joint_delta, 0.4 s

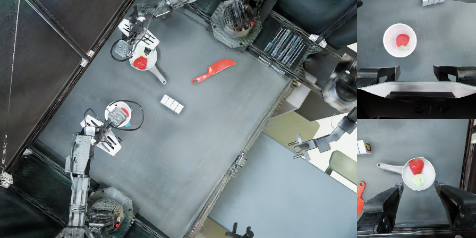R joints -42 5 11 13 63 -45, 243 -132 151, -2 27 -96, 100 -1 -2, 60. L joints 30 -16 18 -8 76 41, 137 190 220, -3 -22 -98, -98 18 -1, 59. Camera -99 117 1417, 5 -9 -99, -83 -55 0

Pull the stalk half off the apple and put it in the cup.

R500496500500498499501 L509466524484497507501
